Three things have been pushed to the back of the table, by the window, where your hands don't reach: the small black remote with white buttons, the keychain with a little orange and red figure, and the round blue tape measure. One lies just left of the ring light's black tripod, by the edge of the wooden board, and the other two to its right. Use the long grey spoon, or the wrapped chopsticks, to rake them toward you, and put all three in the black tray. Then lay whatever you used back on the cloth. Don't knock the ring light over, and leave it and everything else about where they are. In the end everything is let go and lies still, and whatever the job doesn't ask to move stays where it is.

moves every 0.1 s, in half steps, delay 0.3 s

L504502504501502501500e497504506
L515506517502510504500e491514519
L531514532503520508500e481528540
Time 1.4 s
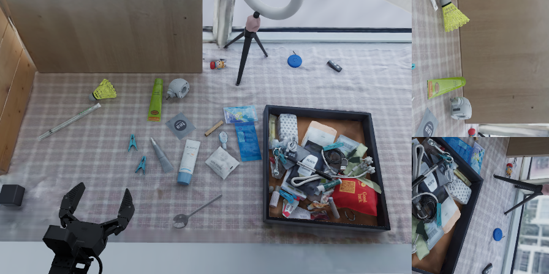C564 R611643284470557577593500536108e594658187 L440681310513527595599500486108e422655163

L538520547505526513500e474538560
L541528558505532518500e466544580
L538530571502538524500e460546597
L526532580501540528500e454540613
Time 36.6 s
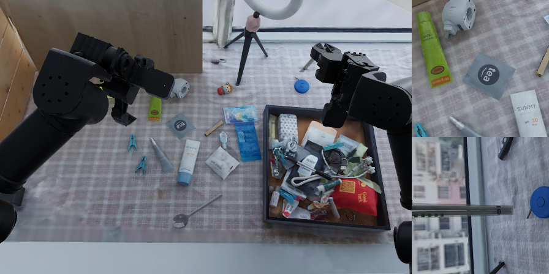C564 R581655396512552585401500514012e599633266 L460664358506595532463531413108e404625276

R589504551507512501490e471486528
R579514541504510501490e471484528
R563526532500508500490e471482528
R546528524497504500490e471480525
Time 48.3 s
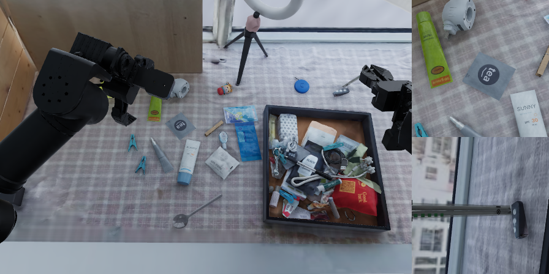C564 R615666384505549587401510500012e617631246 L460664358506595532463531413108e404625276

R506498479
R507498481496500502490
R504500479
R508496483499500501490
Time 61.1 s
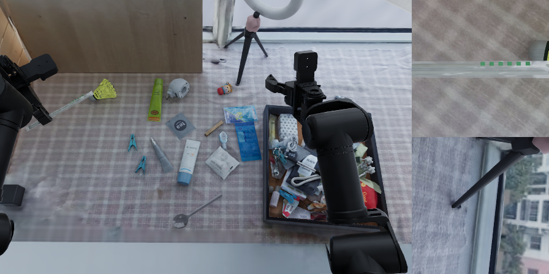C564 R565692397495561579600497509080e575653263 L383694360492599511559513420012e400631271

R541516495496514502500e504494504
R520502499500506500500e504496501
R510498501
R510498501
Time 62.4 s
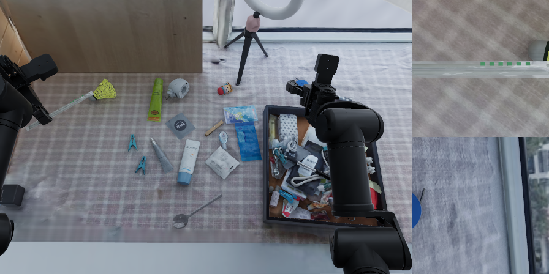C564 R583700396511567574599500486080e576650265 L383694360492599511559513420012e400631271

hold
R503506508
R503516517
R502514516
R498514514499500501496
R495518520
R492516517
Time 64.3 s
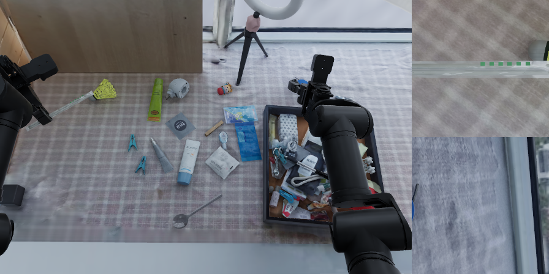C564 R584709402510567574599500486050e574643272 L383694360492599511559513420012e400631271

R497500500500500500460
R497494500
R497488500
R499478501
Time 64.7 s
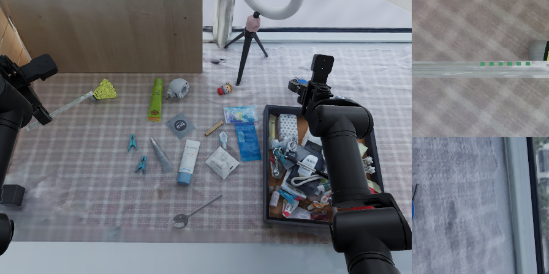C564 R584708402511567574599500486049e574643272 L383694360492599511559513420012e400631271

R503474500
R506472500
R503474500
R503472500
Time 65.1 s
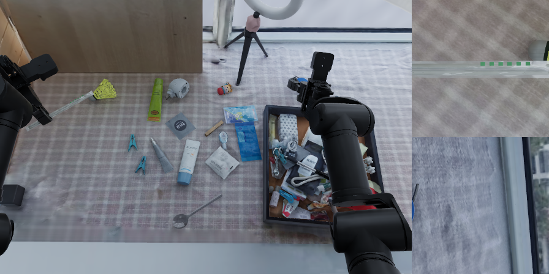C564 R583705403510567574599500486049e574643272 L383694360492599511559513420012e400631271

R504472501e518492501
R506472500e520492499
R507468501
R503470503
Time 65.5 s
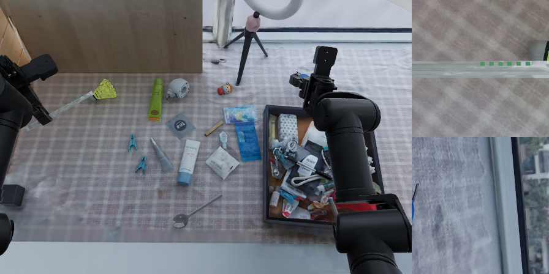C564 R583700402510567573599501486049e576643272 L383694360492599511559513420012e400631271

R503468503
R504468501
R503468503
R503480503
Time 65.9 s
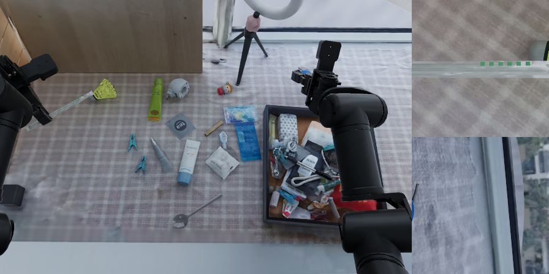C564 R583695402510567573599500486049e578642272 L383694360492599511559513420012e400631271

R504492501
R503498500
R503498500
hold
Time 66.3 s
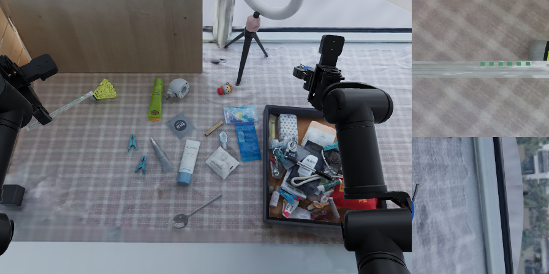C564 R583691403510567574599500486049e579641272 L383694360492599511559513420012e400631271

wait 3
R504500498e503500500
R511500494499502501490e510498498
R521502487496506502490e518496495
R531504479493508502490e527492495
R536502473492508503490e534490490
R546502466492508503490e541488489
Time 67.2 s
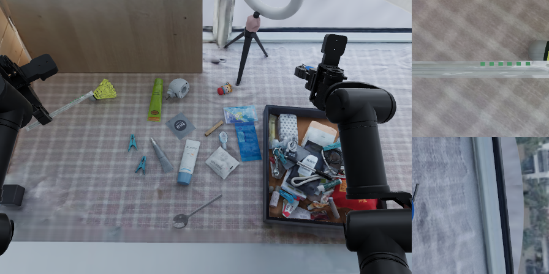C564 R586691401511568572599501484049e581640272 L383694360492599511559513420012e400631271

R550504459489510503490e545488485
R552508450486510503490e548484484
R549506445485510505490e550482482
R552502439483510503490e550480479
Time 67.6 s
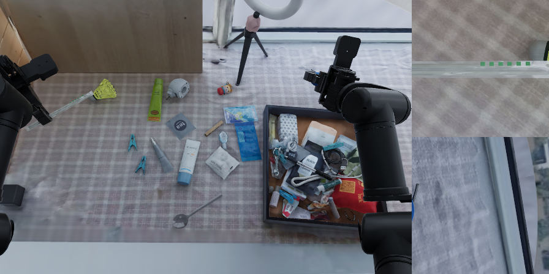C564 R592691395513572568597503478049e587639270 L383694360492599511559513420012e400631271

R550504435482510502490e549478477
R547502432482508502490e547478476
R545500432482508502490e545478476
R540500434484508502490e542478476
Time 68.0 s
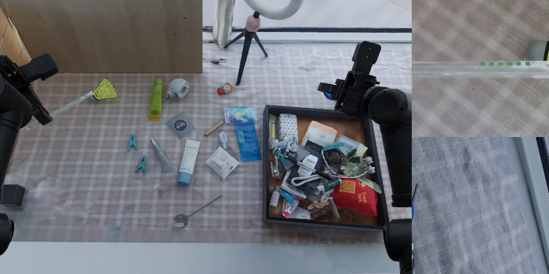C564 R602693383515581557595504470049e597635266 L383694360492599511559513420012e400631271

R535500437484506502490e536480476
R532500442486504500490e529482481
R525500453489504500490e524484484
R519500463489502500490e517488488
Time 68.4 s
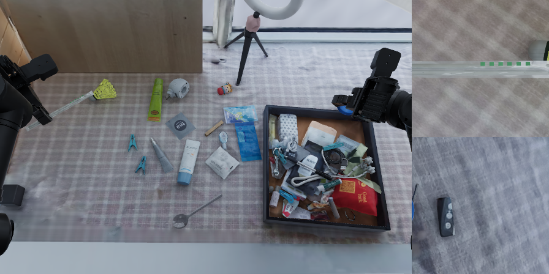C564 R609692369515588546593503464049e606630262 L383694360492599511559513420012e400631271

R511502477493500499490e508492494
R505500494e503496497
hold
hold
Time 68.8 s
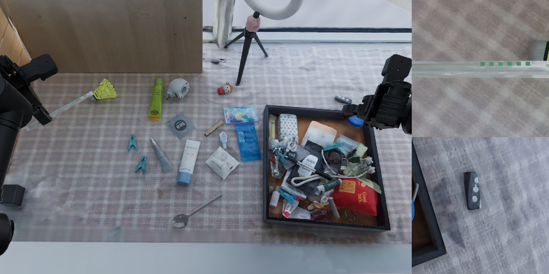C564 R614692360515591538593500462049e610628259 L383694360492599511559513420012e400631271

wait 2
R500512500
R501524499
R500526497
R497528497
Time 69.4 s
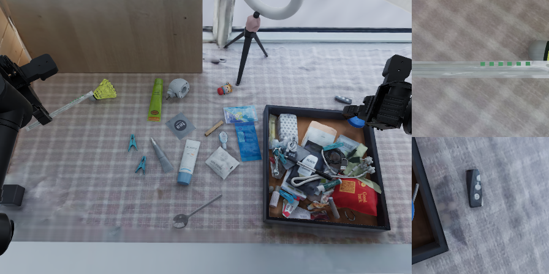C564 R614692360516591538593500462049e611627258 L383694360492599511559513420012e400631271

R496530499
R493530499
R490530499
R492532500
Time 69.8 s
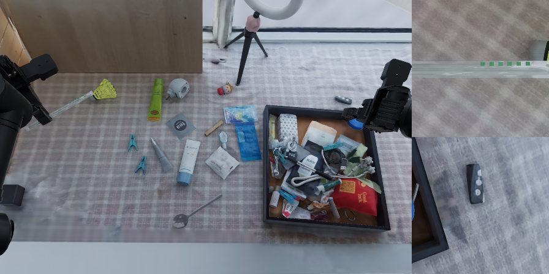C564 R615696360516591538592499462049e610628258 L383694360492599511559513420012e400631271

R490530499
R490526499
R490526499
R492522500
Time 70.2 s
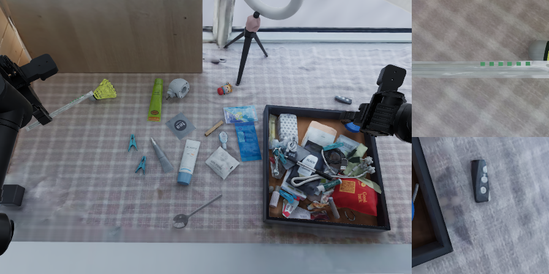C564 R615702360516591538592499462049e610630258 L383694360492599511559513420012e400631271

R490518499
R492510500500500503514
R492506500500500503508
R492504500499500501506
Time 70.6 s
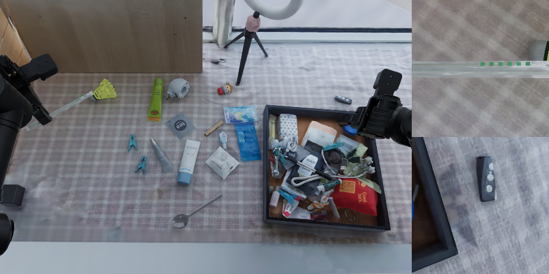C564 R615705360516591538592499462049e609631258 L383694360492599511559513420012e400631271

R492504500
R490504502
R489504500
R489504500
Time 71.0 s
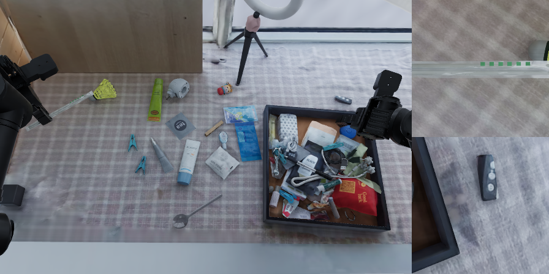C564 R616706360516591538592500461056e609631258 L383694360492599511559513420012e400631271

R489492500
R489478500
R492476503
R497474503
R500472500
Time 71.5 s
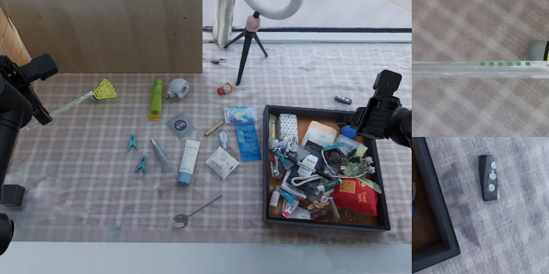C564 R614705359516592537592500462056e609631258 L383694360492599511559513420012e400631271

R499474501
R499474501
R499470501
R500472503
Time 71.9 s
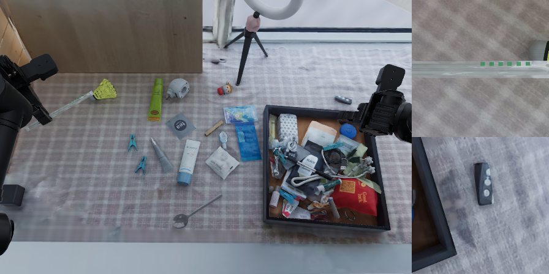C564 R614700359516592537592500462056e610629258 L383694360492599511559513420012e400631271

R499474501501500499520
R497472500500500500520
R497476500501498501515
R501484501501500501506
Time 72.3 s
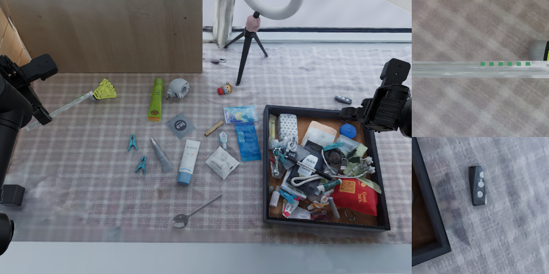C564 R614695360516591537592500462058e610628258 L383694360492599511559513420012e400631271

R500496500
hold
hold
hold
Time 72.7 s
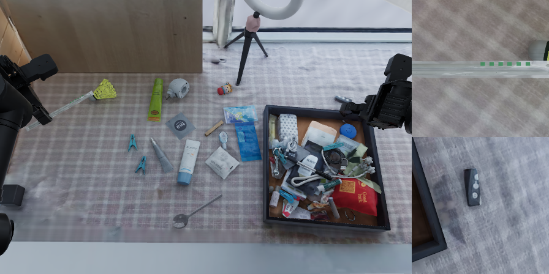C564 R614691360516591538592500462075e611627258 L383694360492599511559513420012e400631271

R497500503e499502501
R496502513504498498500e494504503
R494506527508496497500e490512505
R490510537511494500500e483518509
R489512544514494500500e479522511
R490514546514494500500e478524509
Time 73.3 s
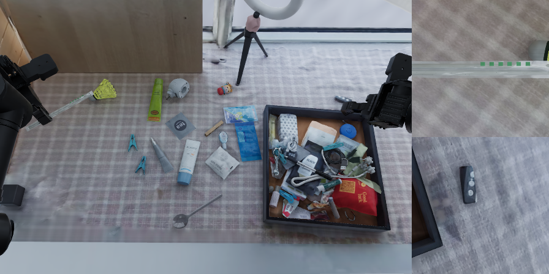C564 R615691361517590540593500462076e610627259 L383694360492599511559513420012e400631271

R489516547516492498500e473526511
R493516545514492497500e472528509
R491520541513492498500e471528508
R493522537511492497500e471528508
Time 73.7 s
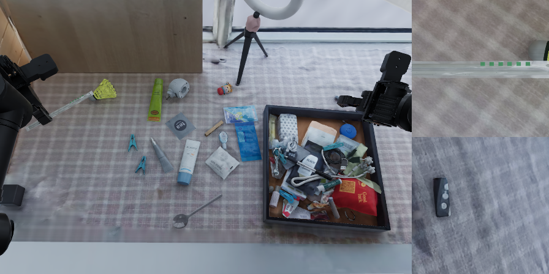C564 R615693371516585550594501466076e607631260 L383694360492599511559513420012e400631271

R495524528508492497500e470528505
R492524523507492498500e472526504
R493522516506494500500e477522501
R493522510504494498500e480520501
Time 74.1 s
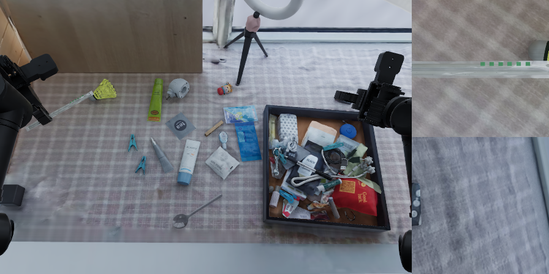C564 R616696379517579559596500472076e601636262 L383694360492599511559513420012e400631271

R496518507e483516501
R492514503e489510500
R493508502e494504500
R494504500
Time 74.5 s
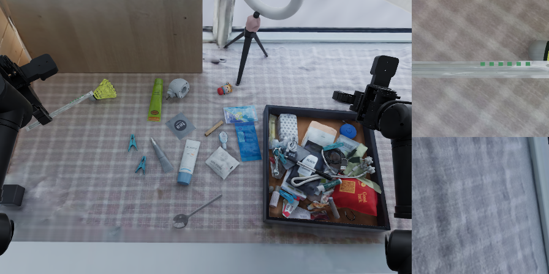C564 R617699383516577562597499477076e597640262 L383694360492599511559513420012e400631271

R494504500
R493504502
R493504502
R493502502
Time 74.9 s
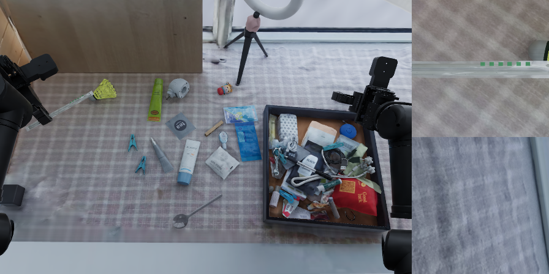C564 R617700383515577562597499477076e596641262 L383694360492599511559513420012e400631271

R493502502
R493502502
R493502502
R493502502
R494502500
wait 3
R499510507
